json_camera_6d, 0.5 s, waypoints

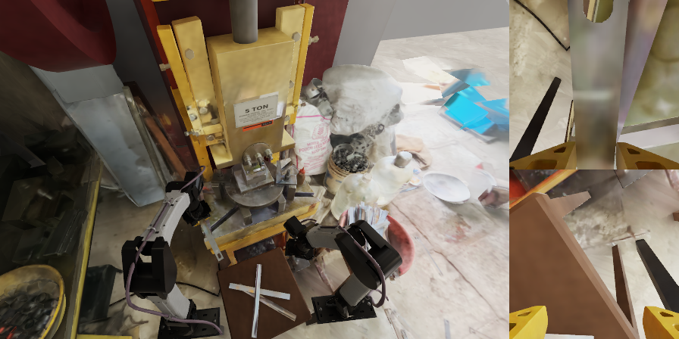R 187 373 900, -2 59 81, 99 14 -8, 54. L -219 207 835, 4 59 81, 84 -45 29, 21. Camera 1603, -3 -64 -77
{"right": {"position": [0.187, 0.373, 0.900], "rotation": [0.163, -0.794, 0.585, 0.986, 0.143, -0.081], "gripper": 0.054}, "left": {"position": [-0.219, 0.207, 0.835], "rotation": [-0.535, -0.668, 0.517, 0.844, -0.453, 0.288], "gripper": 0.021}}

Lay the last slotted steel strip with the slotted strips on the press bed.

{"right": {"position": [0.111, 0.399, 0.869], "rotation": [0.198, -0.791, 0.579, 0.979, 0.182, -0.087], "gripper": 0.054}, "left": {"position": [-0.243, 0.153, 0.896], "rotation": [-0.391, -0.699, 0.599, 0.920, -0.320, 0.228], "gripper": 0.000}}
